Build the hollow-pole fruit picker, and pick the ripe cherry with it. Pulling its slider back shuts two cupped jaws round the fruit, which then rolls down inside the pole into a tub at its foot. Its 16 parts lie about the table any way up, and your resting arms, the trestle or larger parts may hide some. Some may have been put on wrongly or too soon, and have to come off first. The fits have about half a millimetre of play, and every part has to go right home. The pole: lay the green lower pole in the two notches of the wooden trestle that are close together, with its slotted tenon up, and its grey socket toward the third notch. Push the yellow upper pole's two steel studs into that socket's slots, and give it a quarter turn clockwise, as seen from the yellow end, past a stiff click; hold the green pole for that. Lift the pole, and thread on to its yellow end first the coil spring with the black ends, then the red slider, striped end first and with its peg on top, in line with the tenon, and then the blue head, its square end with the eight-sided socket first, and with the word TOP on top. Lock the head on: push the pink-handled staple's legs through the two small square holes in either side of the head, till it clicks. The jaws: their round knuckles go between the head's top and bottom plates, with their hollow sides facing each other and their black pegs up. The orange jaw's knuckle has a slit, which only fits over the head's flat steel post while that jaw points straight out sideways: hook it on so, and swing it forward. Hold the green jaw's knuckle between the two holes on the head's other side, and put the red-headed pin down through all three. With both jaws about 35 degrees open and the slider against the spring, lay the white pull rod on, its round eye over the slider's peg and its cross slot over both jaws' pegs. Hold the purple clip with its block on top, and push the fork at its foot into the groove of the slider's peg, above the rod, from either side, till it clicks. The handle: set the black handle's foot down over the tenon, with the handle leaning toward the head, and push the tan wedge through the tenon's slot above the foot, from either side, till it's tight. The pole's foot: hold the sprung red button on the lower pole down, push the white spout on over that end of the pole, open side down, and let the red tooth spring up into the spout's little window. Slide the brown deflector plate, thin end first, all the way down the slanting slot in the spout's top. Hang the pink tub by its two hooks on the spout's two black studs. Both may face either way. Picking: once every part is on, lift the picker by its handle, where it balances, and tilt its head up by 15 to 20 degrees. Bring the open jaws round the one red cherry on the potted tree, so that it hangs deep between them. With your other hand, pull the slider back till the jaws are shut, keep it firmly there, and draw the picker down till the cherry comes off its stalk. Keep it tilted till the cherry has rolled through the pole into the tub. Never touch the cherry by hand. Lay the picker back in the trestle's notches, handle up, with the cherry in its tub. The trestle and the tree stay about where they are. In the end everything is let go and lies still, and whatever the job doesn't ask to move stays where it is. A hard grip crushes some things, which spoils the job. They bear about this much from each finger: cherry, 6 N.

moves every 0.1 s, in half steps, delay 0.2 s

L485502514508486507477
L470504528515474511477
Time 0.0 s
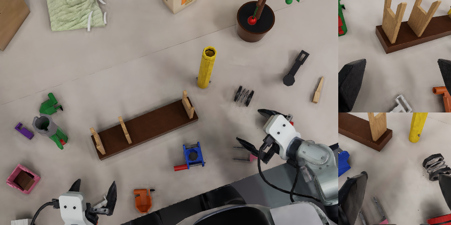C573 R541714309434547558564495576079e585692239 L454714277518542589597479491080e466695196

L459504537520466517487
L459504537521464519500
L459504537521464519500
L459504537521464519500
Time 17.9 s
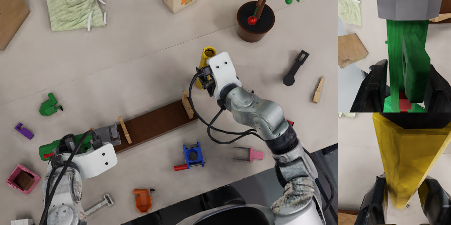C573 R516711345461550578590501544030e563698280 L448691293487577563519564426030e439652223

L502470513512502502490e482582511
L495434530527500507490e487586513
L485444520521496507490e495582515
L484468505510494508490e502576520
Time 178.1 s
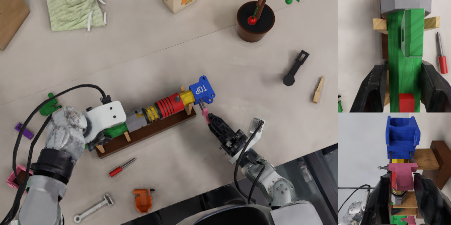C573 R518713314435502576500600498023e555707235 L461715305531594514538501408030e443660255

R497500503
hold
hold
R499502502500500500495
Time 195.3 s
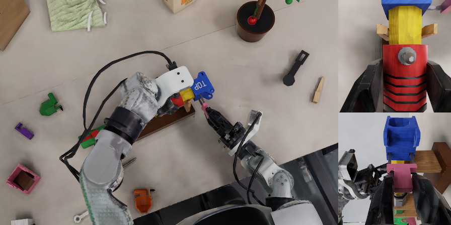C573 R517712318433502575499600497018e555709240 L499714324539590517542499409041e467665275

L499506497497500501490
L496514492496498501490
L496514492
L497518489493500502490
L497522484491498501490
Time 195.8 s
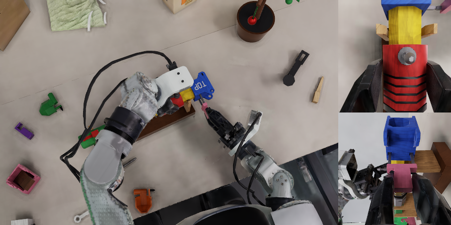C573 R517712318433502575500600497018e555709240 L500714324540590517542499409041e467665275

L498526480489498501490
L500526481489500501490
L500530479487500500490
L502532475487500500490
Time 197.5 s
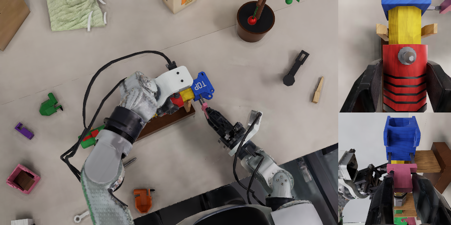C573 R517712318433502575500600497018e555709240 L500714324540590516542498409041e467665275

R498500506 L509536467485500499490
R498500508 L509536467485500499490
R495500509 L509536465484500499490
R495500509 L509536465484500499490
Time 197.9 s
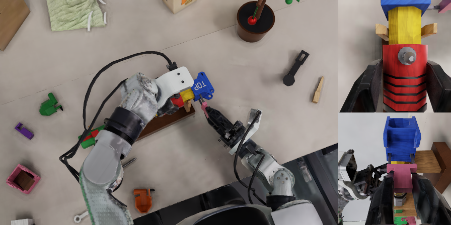C573 R517712318432502574500600496018e555709241 L500714324539590518542500409041e466665275

R497500510 L509536467482500498490
R498500508 L509536467482500498490
R495500509 L509536467482500498490
R495500509 L509536467484500499490
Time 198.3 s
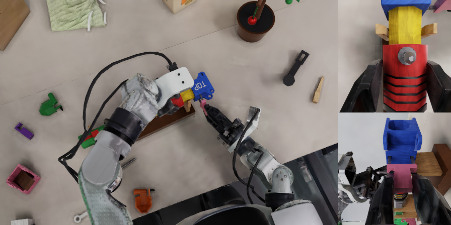C573 R516712320432502573500600496018e555709243 L500714324539590518542500409041e466665275

R495500509 L509536467484500499490
R498502506 L509536467482500498490
R499502504 L509536467482502498490
Re489502503 L509536467482500498490
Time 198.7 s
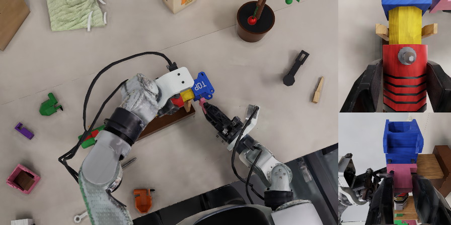C573 R516712321432502574499600496018e555709244 L500714324539590519542500409041e466665275

Re489502501 L509536467484502499490
L509536467484502499490
L509536467484502499490
L509536467484502499490
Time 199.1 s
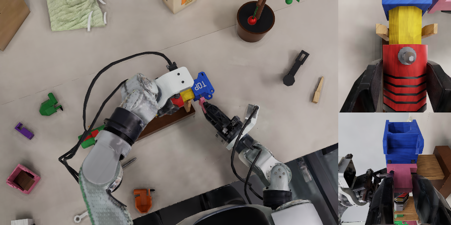C573 R516712321432502573499600496018e554709244 L500714324539590518543500410041e466665275

L509536467484502499490
R497502503 L509536467484502499490
R496502507 L509536467484500499490
R495502509 L509536467484500499490
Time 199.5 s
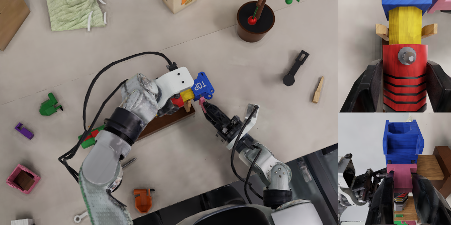C573 R515712321432502573500600497018e554710244 L500714324539590518543500409041e466665275

R495502509 L509536465482502498490
R495502509 L509536467482502498490
R498502506e503500505 L509536467482502498490e503516499
R498502506 L507536466484502499490
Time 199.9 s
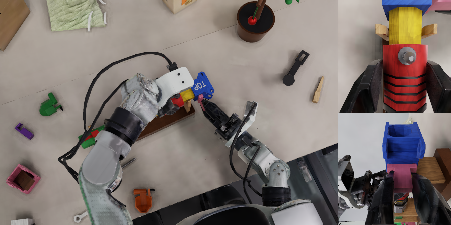C573 R515712323432502573500600497018e553710246 L500714324539590519543500410041e466665275

R498502508 L509536467483502501490
R496500507 L509536465483502501490
R500500500500500500500 L507536465481500500490
L509536465482502498490
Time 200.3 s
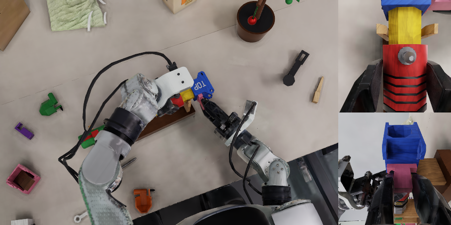C573 R514712323432502573500600497018e554710246 L499714325539590519543501410041e466665275

L509536465482502498490
L509536465482502498490
L509536465482502498490
R499500502500500500517 L506526475485502499490
R499500502500500500517 L503514484492500499490
R503502497500500500511 L501504492496500499490
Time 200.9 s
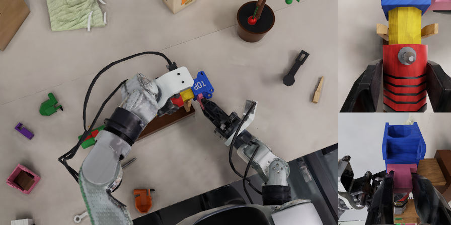C573 R514712323432502573500600498023e554710246 L499714325539590519543500410041e466665275

R507504492 L500496500501500498490
R519504479 L502498494498502499490
R529502469 L503500490498504499490
R526502473 L504500489
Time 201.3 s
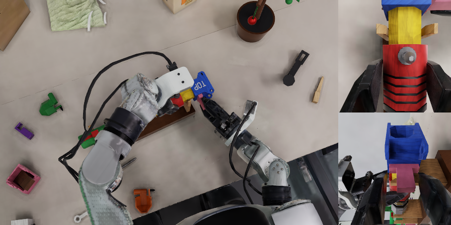C573 R515712322432501573500600498034e554710245 L499714324539590519543501409041e466665275

R524498478 L506500489498504499490
R521500481 L506502489498504499490
R521502481 L506500487
R518502485 L506500487496506499490
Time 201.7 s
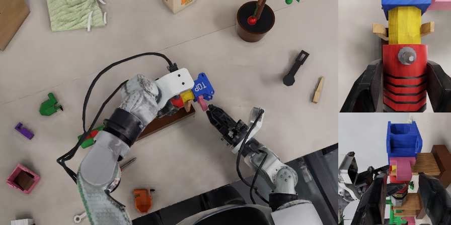C573 R519712318432501573500600498034e557709241 L499714324538590519541502409041e465665275

R517502487 L509502486495506496490
R516502488 L508502488495504496490
R516502488e495498490 L511502487495504496490
R517504487e493498489 L509502486494504498490
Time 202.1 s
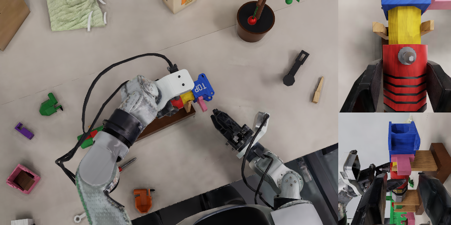C573 R521712315431501573500600498034e558708239 L499714323539590519540502408041e465665275

R514506488 L509502486494504498490
R511510493 L508502488494504498490
R506508496 L508500488495504496490
R505508497 L508502488495504496490
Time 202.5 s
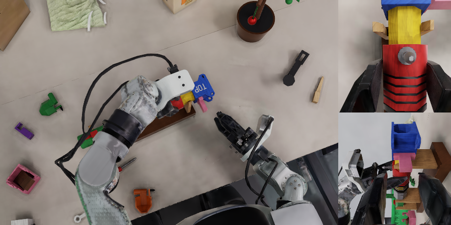C573 R523711314431500573499600499034e557708238 L499714323538590519540502408041e465665275

R505508497 L510502489494504498490
R505510497 L508500490
R504508499 L506502494
R502506501 L506500496
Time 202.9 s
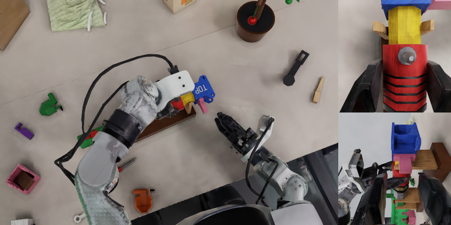C573 R523712314432500573499600499034e557708238 L500714322539590517539501408041e464665275

R502504501 L505500497
L505500497
hold
hold
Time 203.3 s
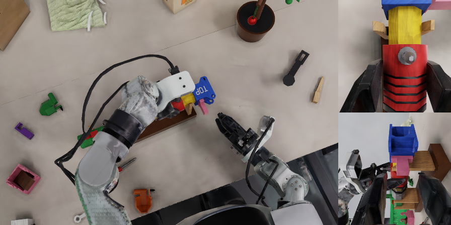C573 R524712314432501573500600498034e557708237 L500714322539591516538500408041e465665275

hold
R497476482513496498524 L499500502501500498532
R497450463529490495524 L499500504501500498532
R496452467529490495513 L500500506503500499527
R493444464533490494500 L476462509506496502508
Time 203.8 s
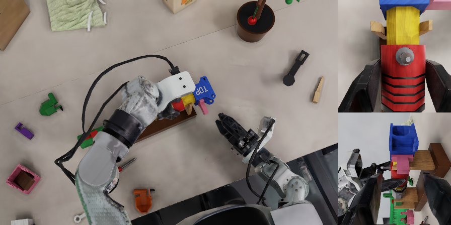C573 R524709311431498572501600504056e558707236 L502715320541590513536497407064e464664274

R495436458538490493500 L457426503505494504500
R492436453540486492500 L449410507507488504500
R490446459539484491500 L456418511508486502500
R493458468530488493500 L460434512508484502500
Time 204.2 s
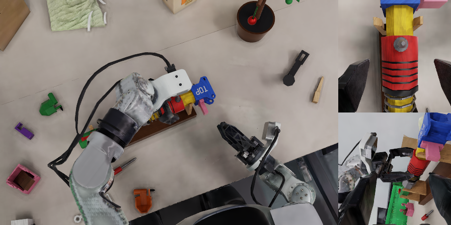C573 R523699304426486565504597525057e560705232 L496705320540591514538498408071e462660273

R493468470530486493500 L454436519510478503500
R490474472530482493500 L447434521511474504500
R491482476525484493500 L453440523512474502500
R487486475527480494500 L445450522512468502500
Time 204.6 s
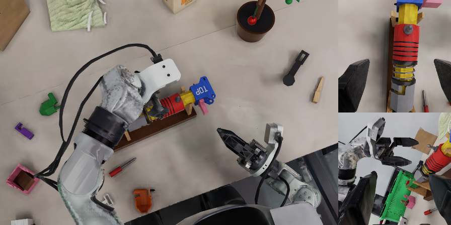C573 R521693298419478555505590542057e563704232 L490695321537591520547500412071e459653271

R483488474532476493500 L436456521515462501500
R479496474535470490500 L429466519516458501500
R478504476533470490500 L429478517516460501500
R478510478531468489500 L434492514517462499500
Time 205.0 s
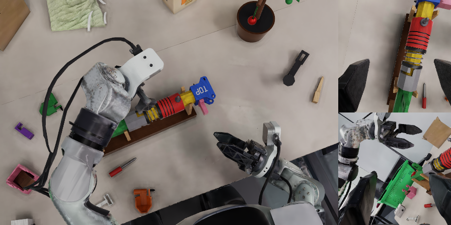C573 R518691294411473538501581559057e566704235 L480688323532590531563504423071e456650268

R477514480531468489500 L432500514517460499500
R477514480531468489500 L435504513519460500500
R477512480531468489500 L437504511519460500500e471536480
R477510480532468487500 L436504511519460500500e473540479
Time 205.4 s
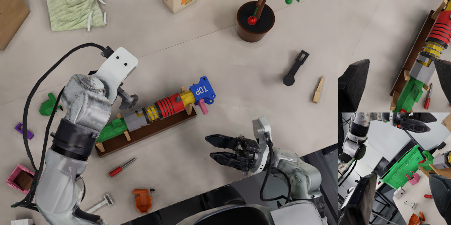C573 R514692290404474514492568573057e570705243 L470689324525587543579507439071e451653264

R478510482532468487500 L433500512521460500500
R478508482532468487500 L428496514523458501500
R476508482532468487500 L431498511521458500500
R477506480532470487500 L431498511521458500500
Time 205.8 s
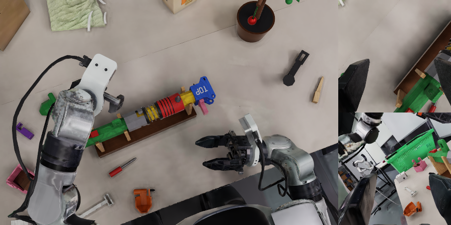C573 R510693286402481489480554582057e572704252 L460693325516583553590509458071e447660261

R476506482532470487500 L430498509519458500500
R476504482532468487500 L428500508519460500500
R476504484532468487500 L426500508519458500500
R478506484532468487500 L424500507520458502500
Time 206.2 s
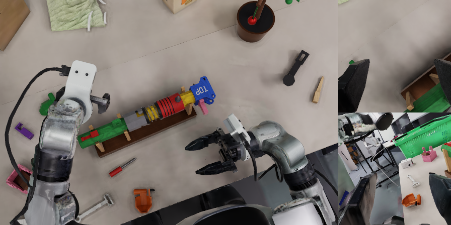C573 R505693283406492467467540586057e571703261 L451697325505579561598509480071e444667257

R478508484532470487500e497474560 L426498508520458502500e490518478
R477510486532468487500e495470561 L428500508519458500500e492518480
R477510486531468489500 L429502506519458500500
R475510486530468491500 L426512501517456499500
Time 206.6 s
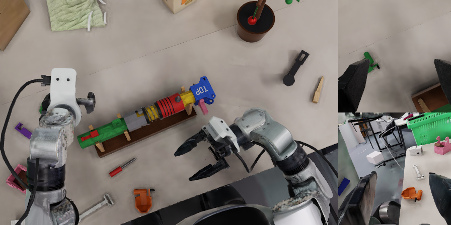C573 R501695279414508449453527584057e570700272 L440699326492573568600508503071e443673254

R477518488533468490500 L428512502519458500500
R476522490533468490500 L431522499517458499500
R475524492532468492500e471466551 L432530495517456499500
R477526494530470493500e472464548 L440544489517460499500
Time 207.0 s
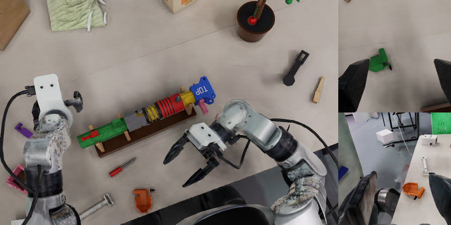C573 R496697275428522434436515575057e565695281 L431705326479569570597504525071e443678251

R478526495525470493500 L448552485515464499500
R482518496518478497500 L458540488512472502500
R483520501520478496500 L462542488512476502500
R482522503524478497500e469470530 L466552483512478502500
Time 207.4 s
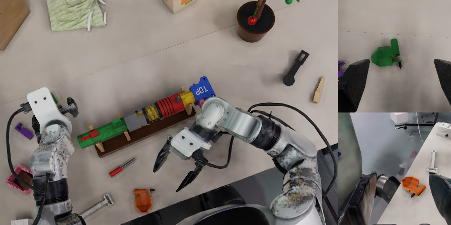C573 R493701273443535426423509564057e560691288 L426717323470566569590496542071e445686248

R482520505524478497500e469466530 L468552481510478501500
R480528504524474497500 L471522491506486506500
R475530498521470499500 L474498496504490508500
R472536501528466497500 L478492495501494509500
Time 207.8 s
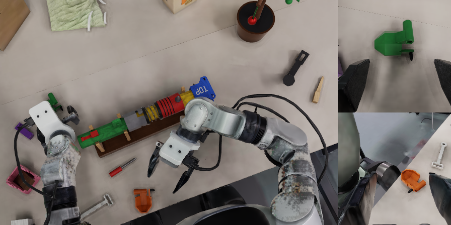C573 R490706272455546424415504552057e553687292 L424726321466564569586491550071e447691245

R475540507533466496500e438466518 L481492494499494508500
R473538506533464496500e434460514 L483492494499496508500
R473540504531464495500 L483494494499496508500
R480522502517478499500 L487494496500496506500
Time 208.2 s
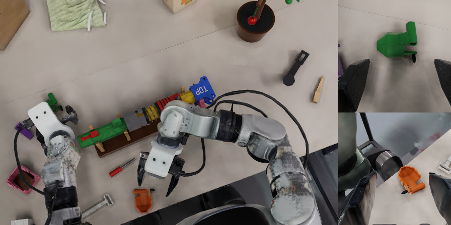C573 R486714270475561425405500531057e543685294 L423726321465563569585492551071e447692245

R484522510519482500500 L490494497
R482518511519482500500e458472499 L496496499
R478518510521480499500e451466497
R484508510513488500500
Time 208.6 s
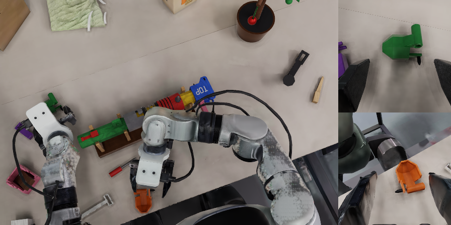C573 R484719269489569429401500515057e534681293 L422726321462562569585494552071e447692245

R486506504508492501500
R484502505510492503500
R481502506512490502500
R484506512512488502500e467476491
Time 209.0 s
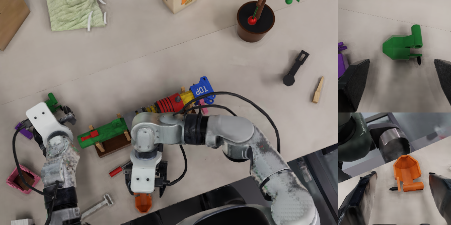C573 R482722268496573432400500507057e528678292 L421726321462562569585494552071e447692245

R486506512513488500500e468476490
R485504508510492501500
R488500505505498504500
R489494509
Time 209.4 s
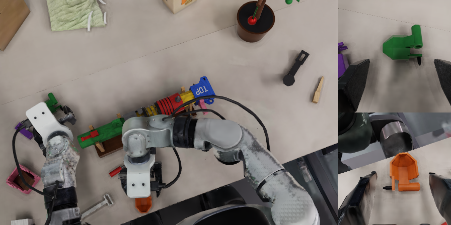C573 R481725268503578437400502498057e523677290 L421725321462562569585494552071e447692245

R491492510
R491490510
R491490508
R491490508
